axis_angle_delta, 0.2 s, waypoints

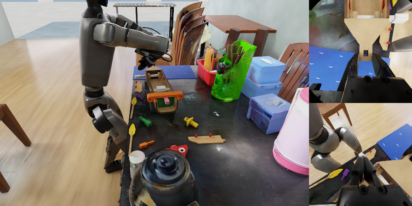R 178 29 123, -49 53 -69, 79 61 -9, 0. L 282 118 94, -10 -48 -87, -98 22 0, 28. Camera -124 -886 519, 33 78 -54, 92 -39 0

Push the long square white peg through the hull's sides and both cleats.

right position: -0.8 0.1 0.5; rotation: 0.23 0.46 -0.85 10.6
left position: 0.0 0.0 0.0; gripper: 0.0
